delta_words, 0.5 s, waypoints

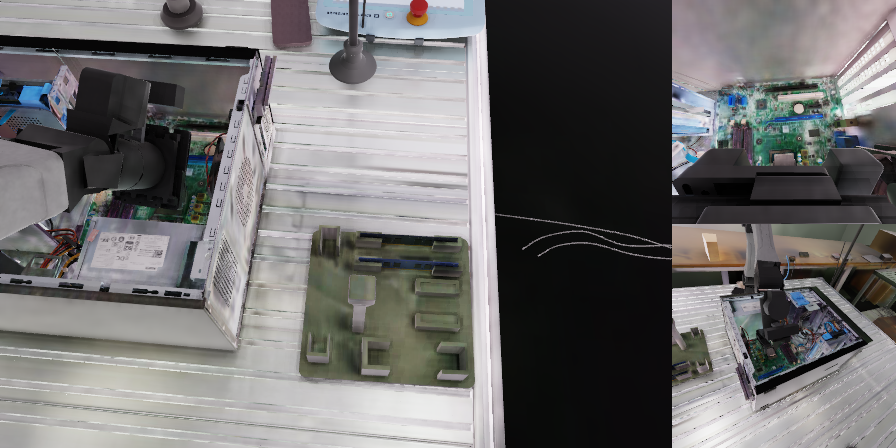R -245 624 362, 7 84 54, 99 2 -17, 36. Camera 676, -2 89 45, 100 2 0

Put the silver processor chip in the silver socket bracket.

R left 7 down 12 away 1 tipaway 0 close 4
